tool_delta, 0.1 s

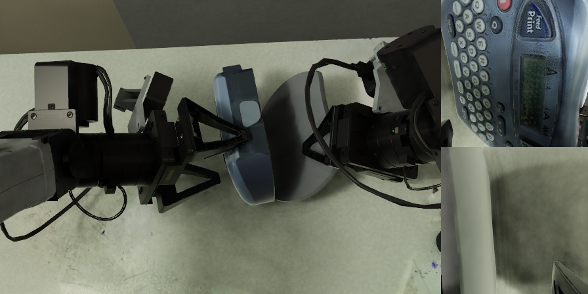R 8 667 344, -66 69 29, 73 68 5, 57. L -116 624 325, 85 49 19, 49 -87 8, 95. Camera 710, -16 87 47, 98 18 0

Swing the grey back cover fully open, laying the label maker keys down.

R515480487504510497499 L493471501514500493499
